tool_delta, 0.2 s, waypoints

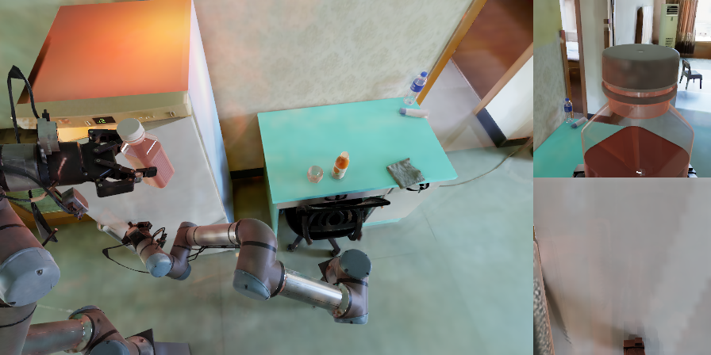R -568 1159 442, -64 41 65, 71 0 70, 0. L -232 478 323, 84 40 37, 40 0 -92, 68. Camera 1331, 0 86 50, 100 0 0

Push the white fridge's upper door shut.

R510510520496500502499 L500500500500500500461
